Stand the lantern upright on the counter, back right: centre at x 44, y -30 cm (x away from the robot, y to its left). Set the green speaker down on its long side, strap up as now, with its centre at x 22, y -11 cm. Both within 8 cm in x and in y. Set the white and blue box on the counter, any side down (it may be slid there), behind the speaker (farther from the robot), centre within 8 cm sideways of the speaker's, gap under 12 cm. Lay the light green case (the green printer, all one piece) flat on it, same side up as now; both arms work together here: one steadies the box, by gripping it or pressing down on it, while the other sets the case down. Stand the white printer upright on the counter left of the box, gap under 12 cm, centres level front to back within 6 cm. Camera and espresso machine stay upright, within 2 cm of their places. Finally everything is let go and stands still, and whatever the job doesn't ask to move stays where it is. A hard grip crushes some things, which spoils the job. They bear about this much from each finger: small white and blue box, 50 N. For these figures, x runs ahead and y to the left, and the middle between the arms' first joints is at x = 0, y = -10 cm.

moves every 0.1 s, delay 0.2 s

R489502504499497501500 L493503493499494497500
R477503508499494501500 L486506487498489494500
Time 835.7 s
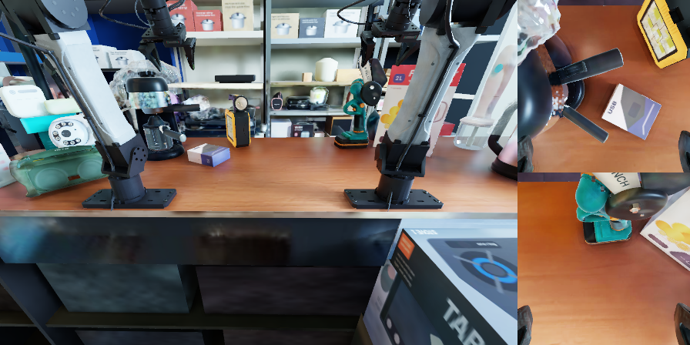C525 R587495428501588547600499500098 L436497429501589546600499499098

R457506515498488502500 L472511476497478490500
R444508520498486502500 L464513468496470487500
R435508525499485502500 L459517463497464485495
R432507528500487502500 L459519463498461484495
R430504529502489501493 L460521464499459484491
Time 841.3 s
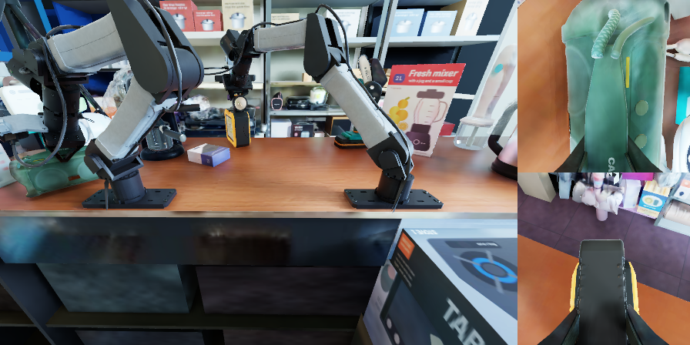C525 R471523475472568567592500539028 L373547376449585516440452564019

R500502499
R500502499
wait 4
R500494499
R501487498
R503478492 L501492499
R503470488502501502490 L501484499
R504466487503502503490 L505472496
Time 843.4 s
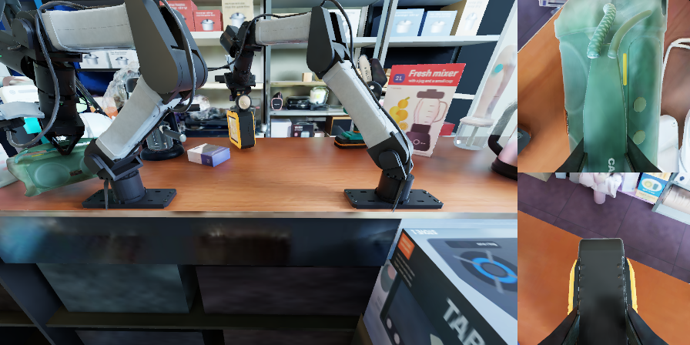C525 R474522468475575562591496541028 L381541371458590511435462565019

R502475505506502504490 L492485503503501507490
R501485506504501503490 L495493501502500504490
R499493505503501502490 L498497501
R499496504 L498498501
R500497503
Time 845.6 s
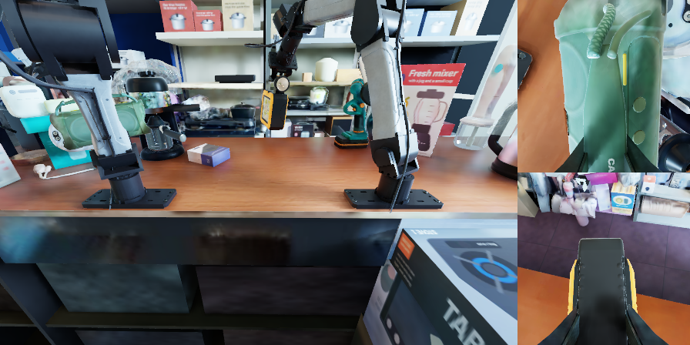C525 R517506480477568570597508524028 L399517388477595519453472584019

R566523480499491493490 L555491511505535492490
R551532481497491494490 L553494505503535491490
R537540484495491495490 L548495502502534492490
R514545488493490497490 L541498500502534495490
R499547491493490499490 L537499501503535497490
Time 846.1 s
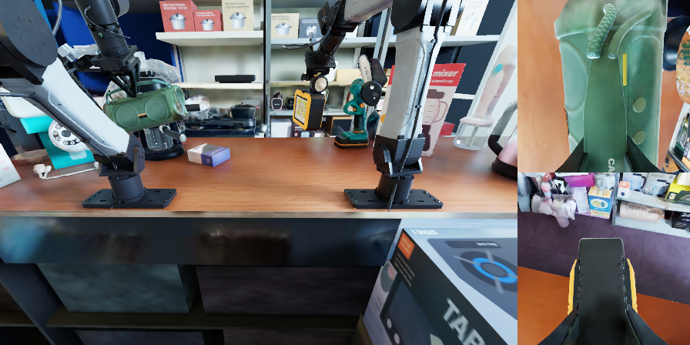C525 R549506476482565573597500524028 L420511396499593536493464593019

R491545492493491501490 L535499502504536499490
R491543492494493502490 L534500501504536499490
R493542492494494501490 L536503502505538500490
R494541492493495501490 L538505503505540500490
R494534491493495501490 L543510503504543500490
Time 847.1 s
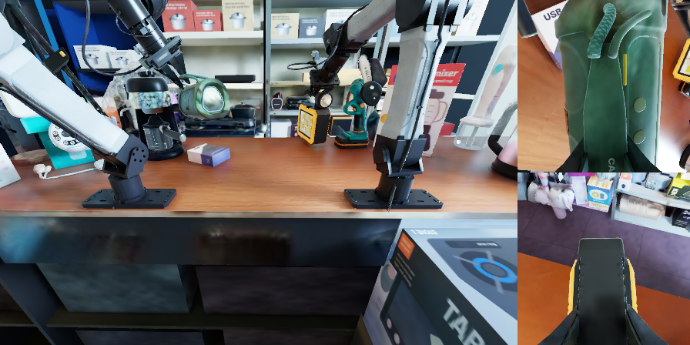C525 R552519475481567572596498528028 L451508404539585536570447548019

R495520493494496501540 L558538503501551503490
R496513497496497501540 L559538502503551502490
R498513497496498501537 L562540503505551500490
R500515497495500500509 L564539504507551499490
R502515497496501499500 L556537503507545498490
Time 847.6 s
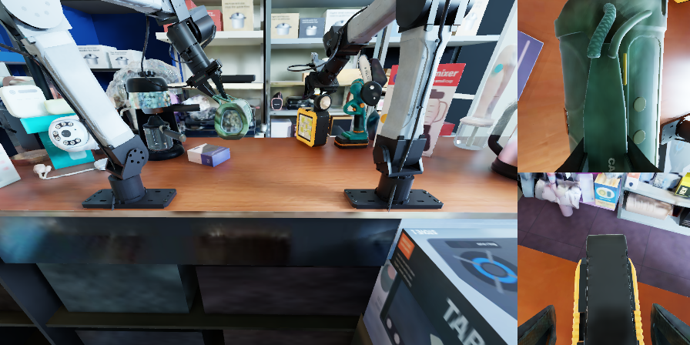C525 R550521474476567570595500532068 L475521413548587513588452495019

R502514498496501499500 L548535501505539497490
R502513499496501499500 L529529495502526497490
R502509500497501499500 L516524491500517496490
R502509500 L506520487498510497490
R502508500 L501525483494507498490
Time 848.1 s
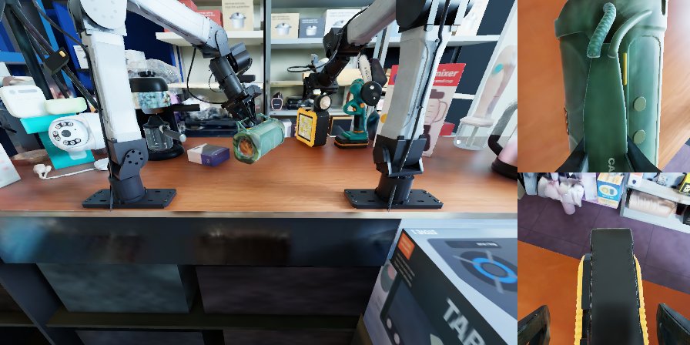C525 R550523473476568569594500533074 L494537419549587500576457452019

R502506500 L497533478491506501490
R502503500 L496536479491505501490
L496528480491504501490
L496520479491504501490
L497514480492504500490
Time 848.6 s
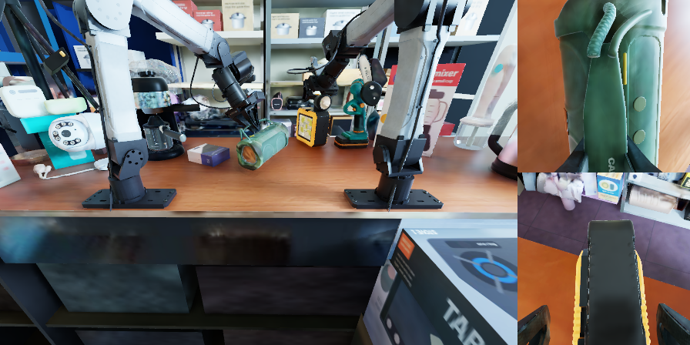C525 R550525473476569568594501533074 L496543421551586501573457447019

L497513480492504500490
L497513480492503500490
L497513480492503500490
L498510483493503500540
L499506488495503500540
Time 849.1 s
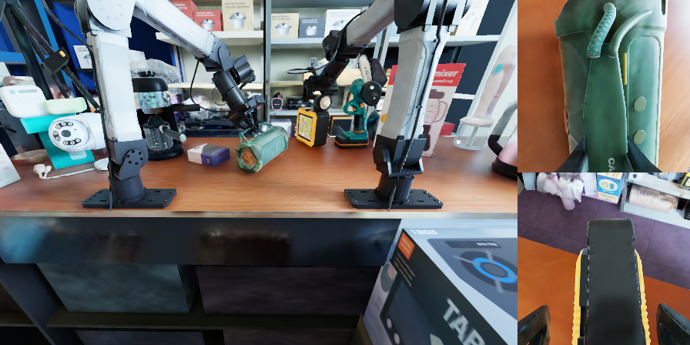C525 R550525473476570568594501533074 L495545419551586499573456448019

L498505492497502501531
L494508497499500504500
L492509499500499505500
L492508500501499505500
L493506502501499504500
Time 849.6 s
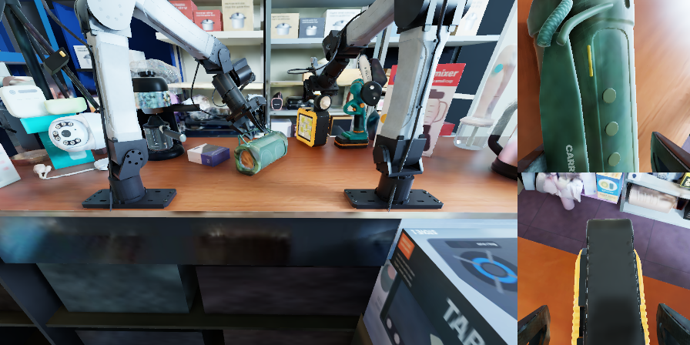C525 R550525473476570568595501533074 L497545415555583492569450448060

L495504503501499503500
L497503502
L498502502
L499501502
hold
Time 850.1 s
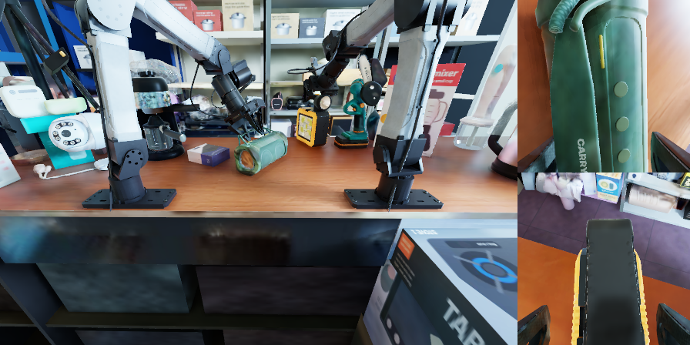C525 R550525473476570568595501533074 L495546415552585493571452448060

hold
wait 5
R502491493 L496491503
R504483485 L491481505
R507473479 L490468511
R507461477504500501500 L492456518505500495500
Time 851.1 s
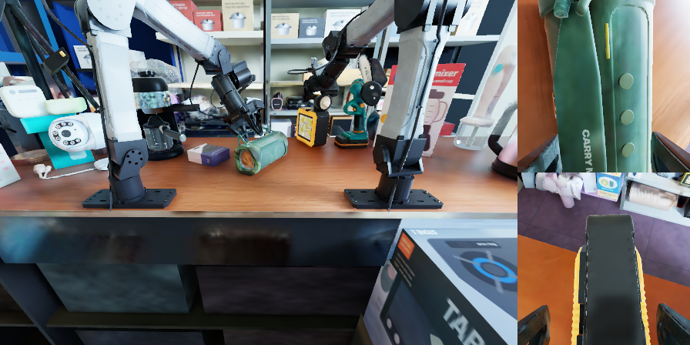C525 R550526471477571566595501532074 L493547414549587490572453449060

R505454476507498500500 L493451518506500494500
R502453476509497499500 L492450517506501494500
R483457475511489493500 L487450515507499493500
R465461472512483488500 L482452513509497492500
R441477469509477487490 L463454504511492490500
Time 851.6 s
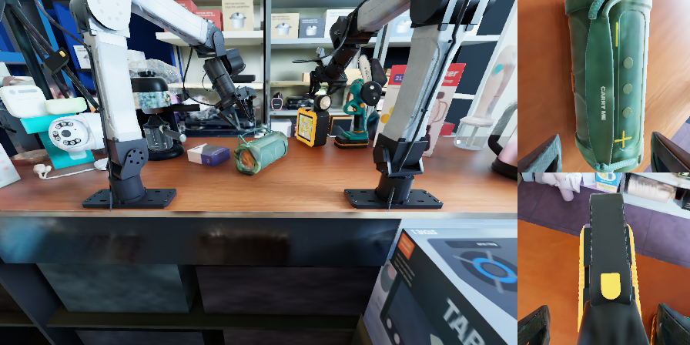C525 R553517461478572565595500532074 L487536417547588489574454451060

R429489468505476488490 L447456497513487490500
R426502468500479491480 L431465488514481491505
R427509470498482493484 L426476482513478493505
R426515475496486495478 L424484482515474495509
R426519475494489496485 L424487483518472497507
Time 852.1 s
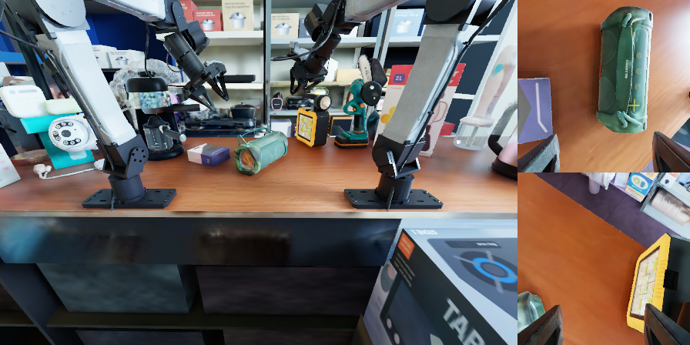C525 R528515447469575559580487559053 L465521417554583513579454459064

R426520475495492497479 L425490485520470502509
R427519475496493499486 L426492488521468506506
R427520474497495500481 L425495491519468511509
R426520475497496500487 L423497493517468515506
R425521474499498502487 L422498495513471518509
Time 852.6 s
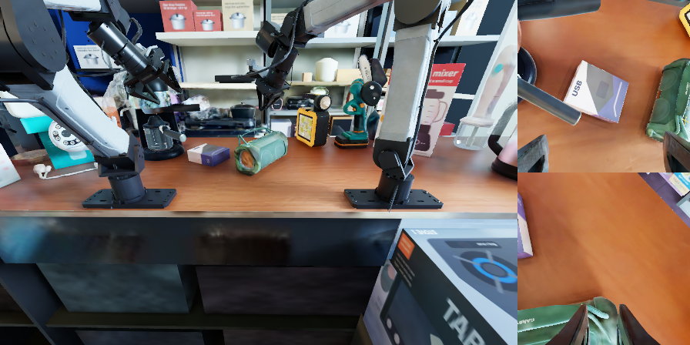C525 R497528435466583544566488574018 L430515411535573559593463491079

R425523474500500504493 L421496496512473520507
R430525474499504507500 L420496497509478520510
R433525475499507509500 L421498496507482518506
R447519480499509509500 L421501498506488515505
R458513484499510510500 L422505499506491512500
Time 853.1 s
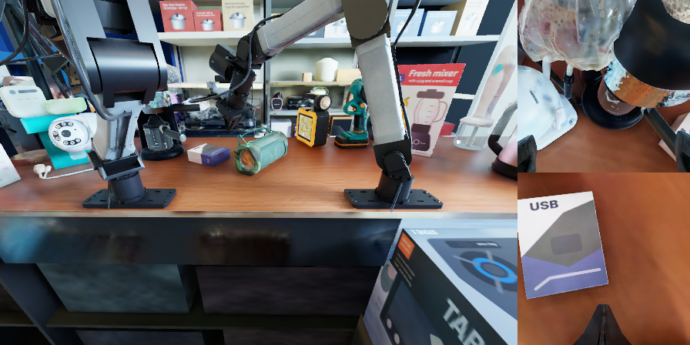C525 R469543422465586538562491578000 L394513409483563576593486533094

R474501492500508508500 L427506501506496509500
R484493498501505507500 L432505501507499508500
R488488500502503505500 L448504502507502506500
R489488500502501505500 L462500503506503506500
R490489499502500504500 L482494503505504505500
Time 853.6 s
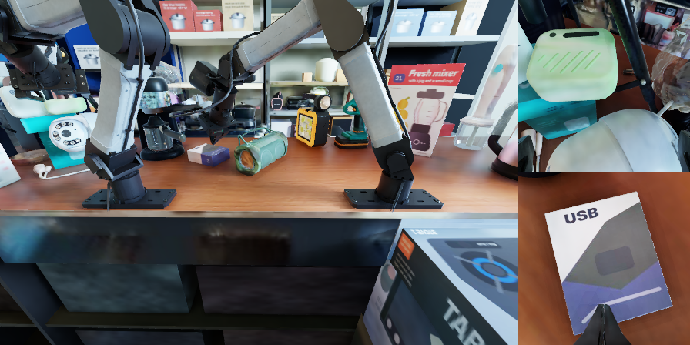C525 R458551417464585538569497572000 L359515407461554575588497547097

R491491499502500503500 L493490503504503504500
R491491498502499503500 L498488503504503504500
R493494498 L498488502503502504500
R497498499 L497489502503502503500
L497490501503501503500
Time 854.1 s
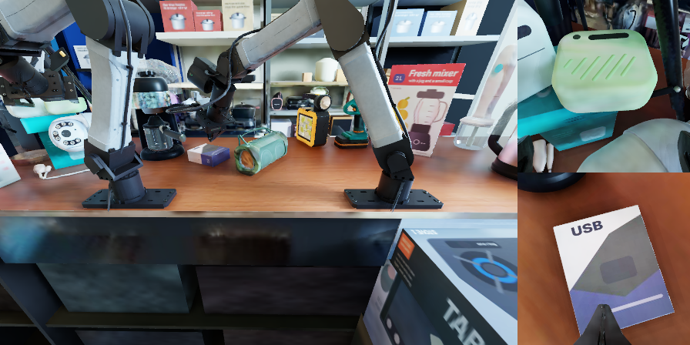C525 R456549418461583540570498572000 L352517408462552577589497546097

L497490501502501503500
L498492501
L498493501
L499496500
hold
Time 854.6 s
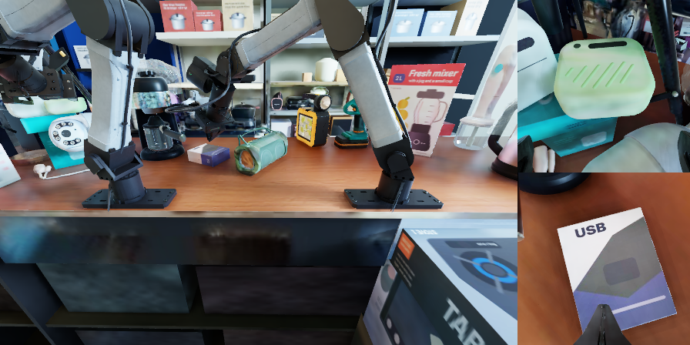C525 R456548417461583540569498572000 L352515408462549578590498544097

hold
hold
R494507507 L500505504501496501500
R487513513 L501511508503493502500
R482521519 L502523510502493498500
R483527520 L503537510500494492500
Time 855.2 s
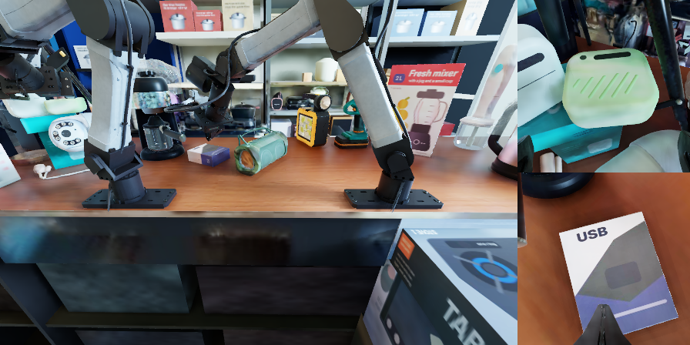C525 R454548418460582540569499572000 L350513409459545579589503545097

R490525516 L501533505498495491500
R498521511 L503528501497496491500
R502516505 L504522499498497493500
R503516503 L506520500498498494500
R506521501 L506520500498499494500
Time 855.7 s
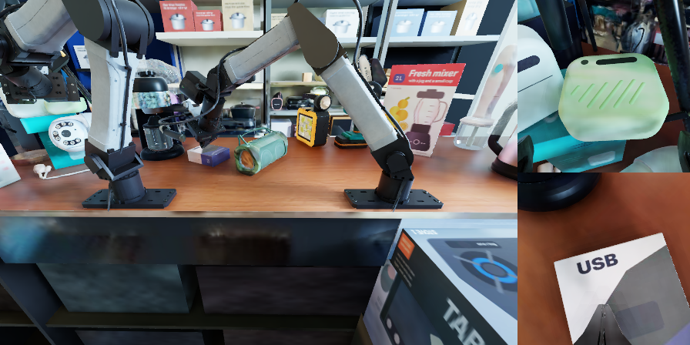C525 R447556423460582541569498572000 L349516412455543578587502549097

R509527500497499497500 L506519500498499495500
R511527499497499496500 L504514500498499496500
R512525498497499495500 L502509500
R512521499497499495500 L501504500
R511518499497499496500 L501503500
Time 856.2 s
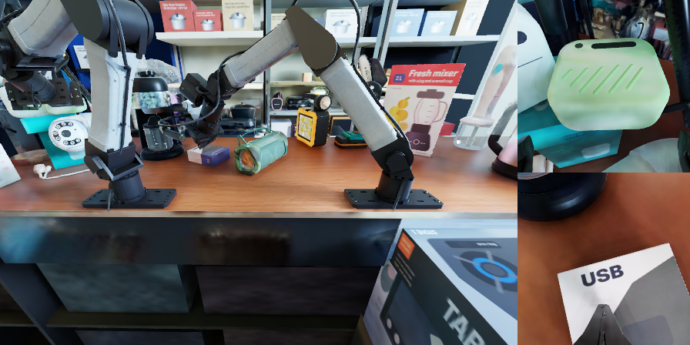C525 R445557424457580542569499572000 L350520412456546577587500550097

R511518499497499496500 L501502500
R511518499497499495500
R509514499497499496500
R509513499497499496500
R509513499498500496500
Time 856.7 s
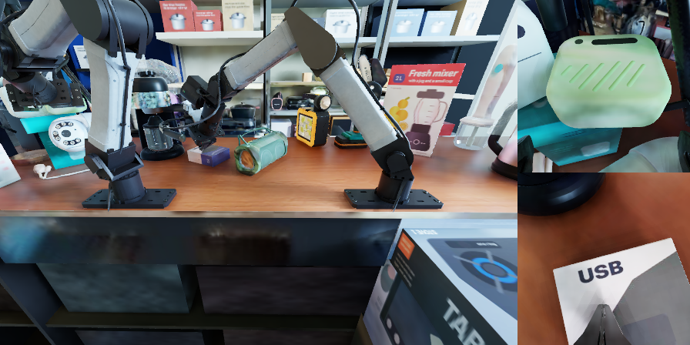C525 R446559424457580542569499573000 L350521412456546577587499550097

R508512499498500496500
R508511499499500496500
R507511499499500497500
R506510500
R507510500499501497500
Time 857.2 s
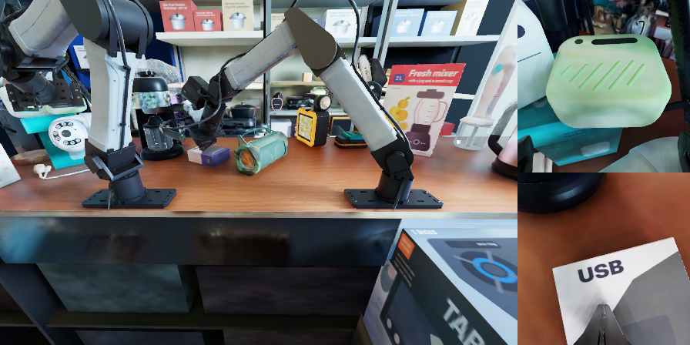C525 R446559424457580541568500573000 L350521412456546577587499550097

R507510499498501497500
R506510500498501497500
R506510500499501497500
R506509500499501497500
R506510500498501497500
R506510500498501497500
R506509500499501497500
R506509500499501497500
R506510500499501497500 L501500502
R506509500499501497500 L503501503
R506510500499501497500 L502501502
R506509500499501497500
R506510500499501497500 L499497500
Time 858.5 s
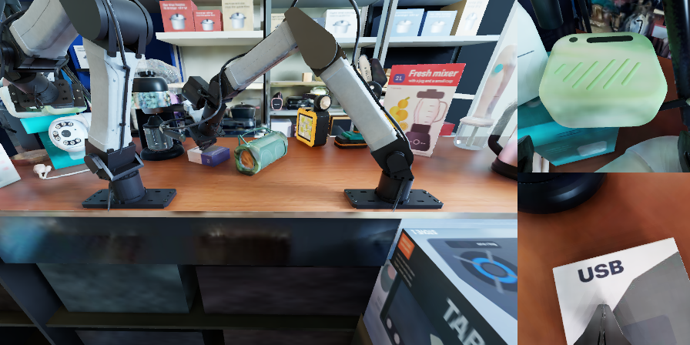C525 R446559424456580541568500573000 L351522413457547577587498549097

R506509500499501497500 L499497500
R506509500499501497500 L498497499
R506510500499501497500 L498497499
R506509500499501497500 L498497499
R506510500499501497500 L499497499
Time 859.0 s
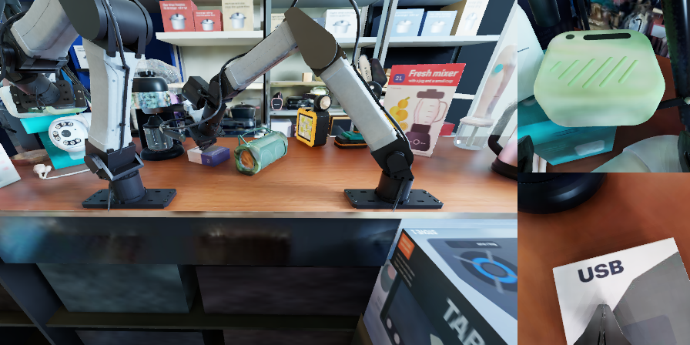C525 R446559424456580541568500573000 L351522413457547577587498549097

R506510500498501497500 L499497500
R506509500499501497500 L499497500
R506510500499501497500
R506510500499501497500
R506509500499501497500
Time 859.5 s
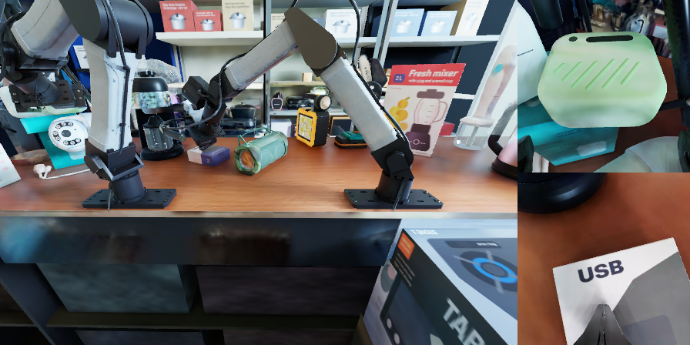C525 R446559424456580541568500573000 L351521413456547577587499550097

R514509506498501497500 L497499506501499500500
R521509513498501496500 L494499511
R530509521497500495500 L492503515
R536509528498501494500 L489506516
R540509533499502494500 L488504516
R542509533500502493500 L487499517
R542509532500502493500 L488493512
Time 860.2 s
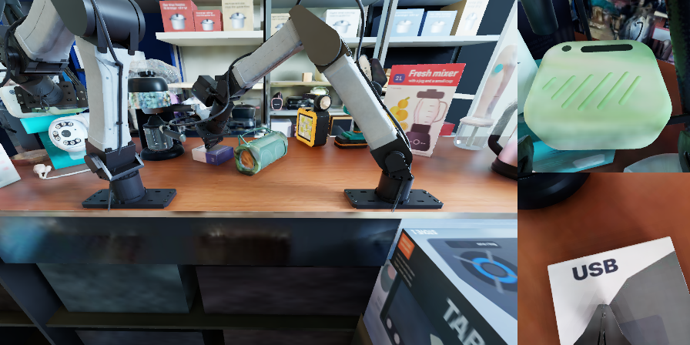C525 R451559428455582537566503575000 L350523417457546577587498550097

R542510532500502493500 L490490507
R542510532500501493500 L493489505
R543510532499501492500 L493489505
R544510532499502492500 L494489505
R544510531500502492500 L494489504
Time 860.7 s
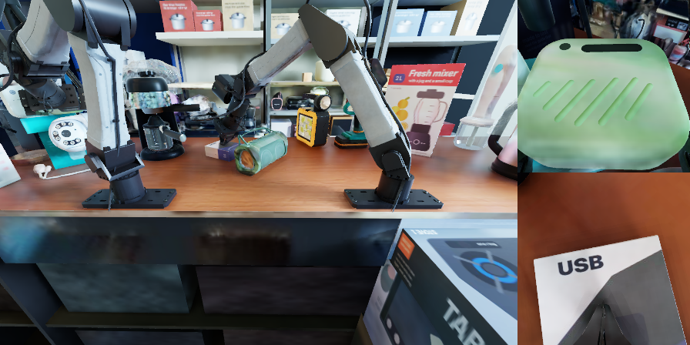C525 R462559438456583534565504575000 L348525420457548576586497551097

R545510531500502491500 L495492503501500502460
R546510530500502491500 L497496502500500501460
R546510530500502491500 L499498501500500501460
R547510531500502491500 L499498501500500501460
R547510531500502491500 L500498500500500501460
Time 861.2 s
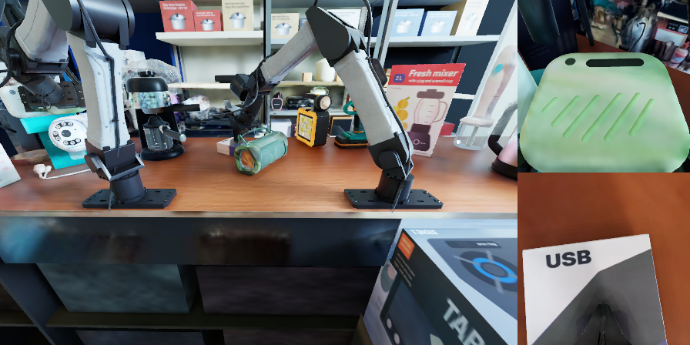C525 R475559449457585531564505577000 L346522421456546577586498551090

R547510532500503490500
R548510533500503490500 L502489495
R546510533501503491500 L505480490
R543510533501502492500 L511473481
R541510532501501492500 L514468474502501503490
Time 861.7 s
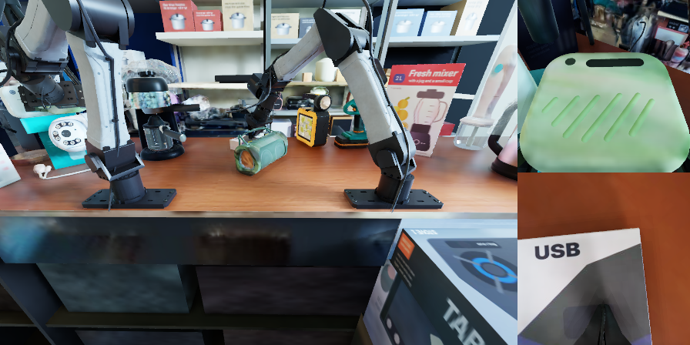C525 R489559459460587528564505577000 L347522421456548576586497551090

R540510532501501492500 L510472481503502505490
R541510532501501492500 L506479492503503505490
R538510530501502492500 L505489499502504503490
R536510528501502492500 L504493499501503502490
R526501520501502492500 L503493499502502502490
